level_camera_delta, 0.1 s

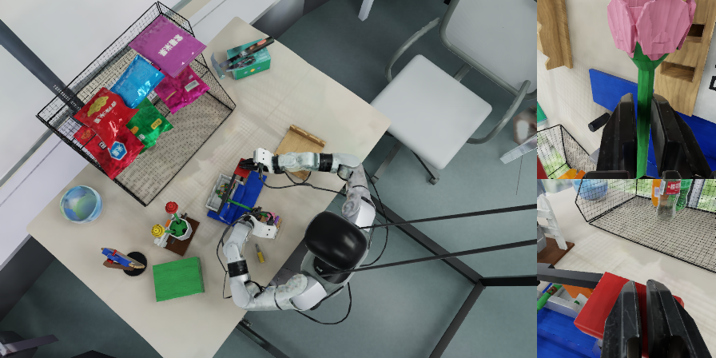R -85 1192 401, -96 28 4, 4 2 100, 7. L -34 1261 255, 28 77 58, -30 64 -71, 9. Camera 1331, 0 96 28, 100 0 0

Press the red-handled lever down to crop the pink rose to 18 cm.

R503524498501500495499 L500500500500500500491
